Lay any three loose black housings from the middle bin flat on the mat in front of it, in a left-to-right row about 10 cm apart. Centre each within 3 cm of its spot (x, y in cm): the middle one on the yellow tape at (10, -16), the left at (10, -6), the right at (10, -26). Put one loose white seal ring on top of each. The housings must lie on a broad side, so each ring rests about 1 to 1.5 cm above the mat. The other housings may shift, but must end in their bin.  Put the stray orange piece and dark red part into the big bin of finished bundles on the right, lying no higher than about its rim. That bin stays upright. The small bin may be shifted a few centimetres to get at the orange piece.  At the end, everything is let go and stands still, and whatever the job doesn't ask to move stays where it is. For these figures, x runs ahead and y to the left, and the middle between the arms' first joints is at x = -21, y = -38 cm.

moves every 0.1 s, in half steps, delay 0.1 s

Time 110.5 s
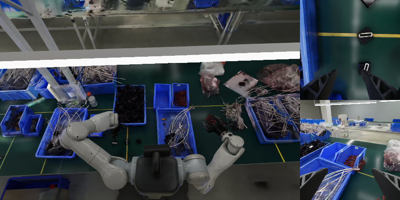C556 R599760384459528587590499543083e578785284 L427805375500600500505500400046e401687323

L448486529500508498500
L434482539500508500500
L453488526
L452494528502504502500
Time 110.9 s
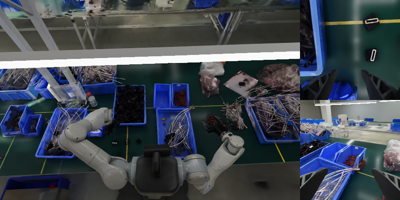C556 R599760384459528587590499543083e578785284 L417802381501600500500500400046e400687322

L444500529500508500500
L433500537500508500500
L453500524
L453500526500504502500
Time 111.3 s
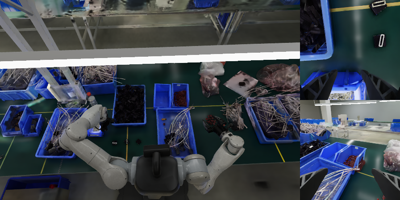C556 R599760384459528587590499543083e578785284 L407802387501600500495500400046e400689323

L446500531500508502500
L432498539502508502500e497528516
L455498527e496522510
L455508525500502500500
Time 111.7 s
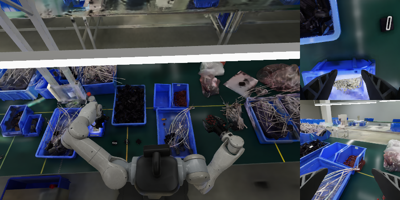C556 R599760384459528587590499543083e578785284 L396802393500600500489500401046e400693326

L448514531500506500500
L439516534500508502500
L457510525
L471518517500502500500
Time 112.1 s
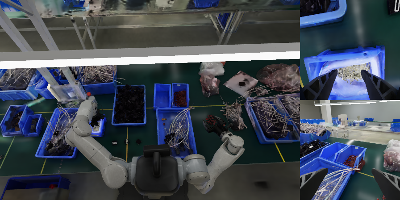C556 R599760384459528587590499543083e578785284 L386804398500600500485500401046e402699331

L479524515
L482526511502502500500
L486518512
L488516508500504500500
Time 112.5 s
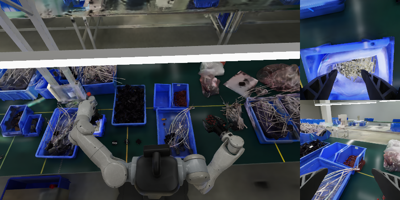C556 R599760384459528587590499543083e578785284 L382809400500600500484500401046e403704334

L492512509
L495510507
L495508505
L497508506
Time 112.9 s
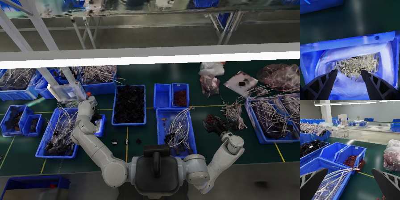C556 R599760384459528587590499543083e578785284 L380811401500600500482500402046e404707336

L497508506
L497508506
L497506506
L499502504
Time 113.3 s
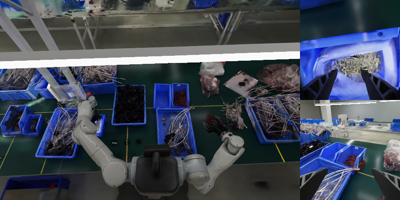C556 R599760384459528587590499543083e578785284 L379813402500600500482500402046e404709337

hold
hold
hold
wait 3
L502504502500502500475
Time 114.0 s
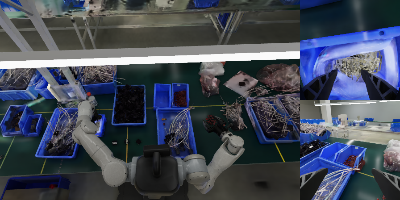C556 R599760384459528587590499543083e578785284 L379813402500600500482500402045e404710337

L502508502500502500475
L500510500500500500486
L500510500
L500510502
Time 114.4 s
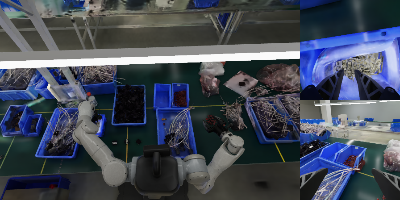C556 R599760384459528587590499543083e578785284 L379815403500600500481500402021e405711338

L500512502
L500512500
L500512500
L500508500e510498510
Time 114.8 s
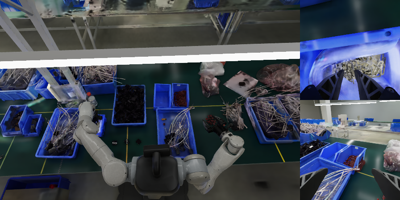C556 R599760384459528587590499543083e578785284 L379817403500600500482500402021e405712338

L500506500e512496510
L494504499
L496504499
L498506500
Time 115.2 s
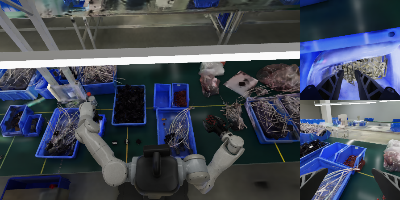C556 R599760384459528587590499543083e578785284 L379818403501600500481500402021e407712340

L498506498
L500500500
hold
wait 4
L500502500
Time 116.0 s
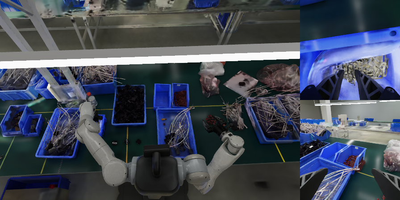C556 R599760384459528587590499543083e578785284 L379818403500600500482500402021e407713340

hold
hold
hold
hold
L500502500500502500480
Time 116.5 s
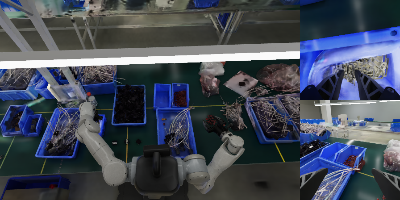C556 R599760384459528587590499543083e578785284 L379818403500600500482500402021e407713340

L500502500500502500480
L500502500500500500491
L500502500500500500492
L500502500500500500492
L500488500
L500474498
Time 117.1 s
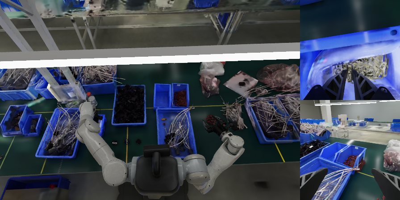C556 R599760384459528587590499543083e578785284 L379818403500600500481500402009e407712340

L498438500
L494412499
L497438504
L498480500
